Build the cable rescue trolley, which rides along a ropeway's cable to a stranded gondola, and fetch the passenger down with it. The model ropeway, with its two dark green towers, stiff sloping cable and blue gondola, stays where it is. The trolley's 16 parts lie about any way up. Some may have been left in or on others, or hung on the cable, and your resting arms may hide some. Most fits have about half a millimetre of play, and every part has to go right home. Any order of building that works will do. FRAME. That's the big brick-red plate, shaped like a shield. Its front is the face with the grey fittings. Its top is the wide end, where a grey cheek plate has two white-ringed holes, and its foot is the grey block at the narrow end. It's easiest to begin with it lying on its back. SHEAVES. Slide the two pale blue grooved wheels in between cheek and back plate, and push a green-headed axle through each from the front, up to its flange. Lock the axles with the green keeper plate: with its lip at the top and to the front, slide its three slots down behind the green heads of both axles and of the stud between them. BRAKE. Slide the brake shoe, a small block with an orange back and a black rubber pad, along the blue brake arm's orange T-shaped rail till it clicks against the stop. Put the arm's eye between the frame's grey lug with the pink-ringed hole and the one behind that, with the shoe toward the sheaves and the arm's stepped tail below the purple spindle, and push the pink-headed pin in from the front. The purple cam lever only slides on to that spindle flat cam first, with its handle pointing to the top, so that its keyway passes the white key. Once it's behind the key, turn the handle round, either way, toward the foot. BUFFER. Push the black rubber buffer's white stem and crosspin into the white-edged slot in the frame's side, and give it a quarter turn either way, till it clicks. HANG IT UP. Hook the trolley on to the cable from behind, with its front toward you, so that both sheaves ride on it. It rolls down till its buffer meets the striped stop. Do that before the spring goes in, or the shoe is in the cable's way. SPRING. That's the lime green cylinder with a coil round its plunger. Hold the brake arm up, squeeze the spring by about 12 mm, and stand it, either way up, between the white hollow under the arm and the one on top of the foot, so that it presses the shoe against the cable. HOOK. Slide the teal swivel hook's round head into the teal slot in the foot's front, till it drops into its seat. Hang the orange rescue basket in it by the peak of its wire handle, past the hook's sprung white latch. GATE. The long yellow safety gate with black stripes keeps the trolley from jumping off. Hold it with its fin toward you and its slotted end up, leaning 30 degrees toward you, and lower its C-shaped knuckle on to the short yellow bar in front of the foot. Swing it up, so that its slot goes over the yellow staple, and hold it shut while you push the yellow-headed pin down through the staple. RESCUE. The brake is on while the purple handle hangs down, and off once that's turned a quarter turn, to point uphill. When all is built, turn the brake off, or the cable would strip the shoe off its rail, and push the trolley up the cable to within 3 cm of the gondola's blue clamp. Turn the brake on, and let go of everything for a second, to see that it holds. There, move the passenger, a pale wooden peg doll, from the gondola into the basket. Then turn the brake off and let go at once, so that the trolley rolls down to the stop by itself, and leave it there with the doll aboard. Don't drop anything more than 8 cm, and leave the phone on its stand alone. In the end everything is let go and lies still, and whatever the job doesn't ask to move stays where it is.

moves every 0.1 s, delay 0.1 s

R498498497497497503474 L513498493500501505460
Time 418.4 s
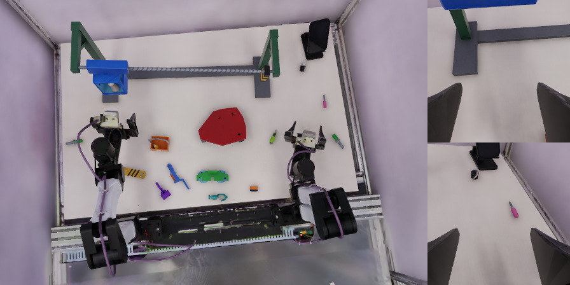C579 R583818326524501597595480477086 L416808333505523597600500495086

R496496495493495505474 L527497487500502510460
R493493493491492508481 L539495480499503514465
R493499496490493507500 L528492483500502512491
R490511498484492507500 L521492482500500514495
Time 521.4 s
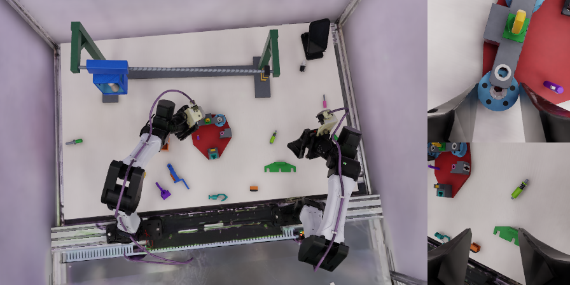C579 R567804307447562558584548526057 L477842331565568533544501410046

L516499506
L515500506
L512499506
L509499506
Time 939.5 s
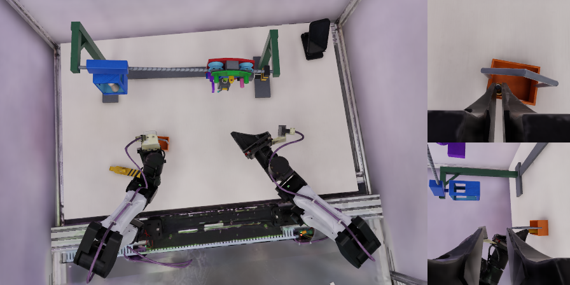C579 R515794313446510584516599498029 L442832310489552585599502512005

L504477501502501498495
L506472505504501497495
L508468506506501496495
L508466506507501495495
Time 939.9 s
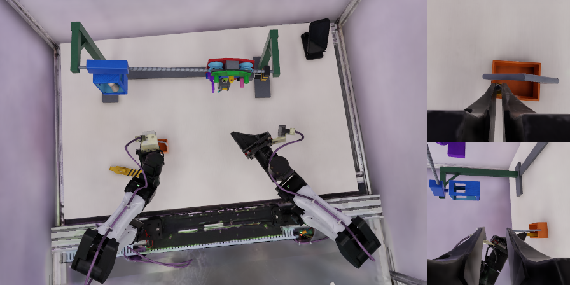C579 R515794313446510584516599498029 L441831308487555582599504512005

L510465497507501495495
L511463488507501495495
L511456483507501495495
L509450482507499494495
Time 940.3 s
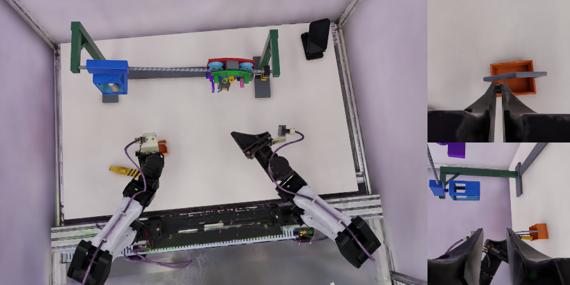C579 R515794313446510584516599498029 L442825305488555583599505510005

L506459489506498494495
L509462493506497490495
L512465496505496487495
L519469500507496479495
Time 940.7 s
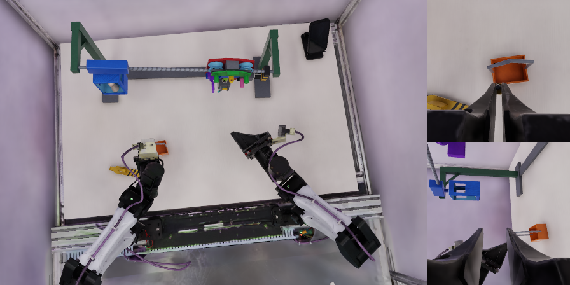C579 R515794313446510584516599498029 L443815300489553584599504510005

L526470505511495472495
L528476508512494468495
L533479509512494465495
L536481510513495464495
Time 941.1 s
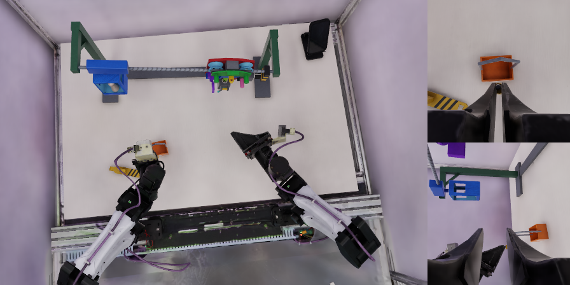C579 R515794313446510584516599498029 L446810299492552585598488516005

L538480511514495462495
L538480511515496461495
L538477512515496460495
L539474512516496460495
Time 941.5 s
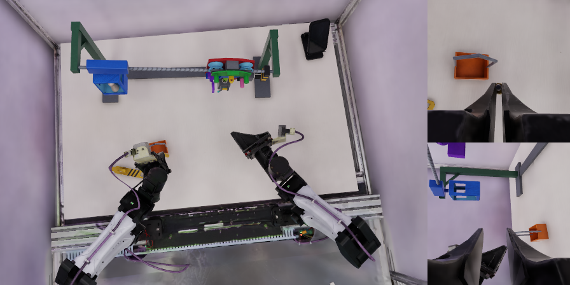C579 R515794313446510584516599498029 L453810299498548588591465521005

L539472511516496460495
L539471511516496460495
L536472512515494460495
L533472512515493460495
